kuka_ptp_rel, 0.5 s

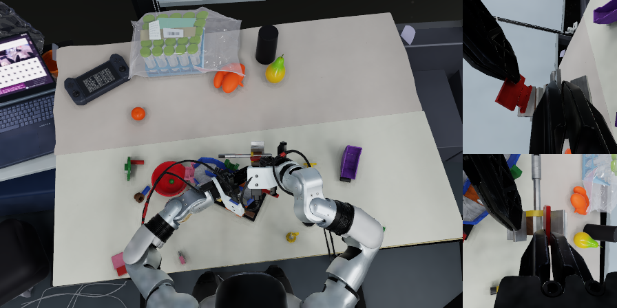R joints -82 -55 41 -21 4 57 69, 352 -41 228, 56 41 -72, 78 3 63, 3. L joints -50 46 -44 0 19 -21 -5, 344 -25 181, 45 -89 -1, -18 -9 -98, 3. Camera 64 33 1021, 36 0 -93, -1 -100 -1

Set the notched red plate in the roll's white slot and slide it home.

R: PTP_REL {A1 -13.22, A2 5.64, A3 14.00, A4 4.63, A5 -4.26, A6 9.28, A7 6.07}
R: GRIP(0.0)
L: PTP_REL {A1 -0.04, A2 0.04, A3 -0.07, A4 0.00, A5 -0.03, A6 0.02, A7 0.06}
L: GRIP(0.0)
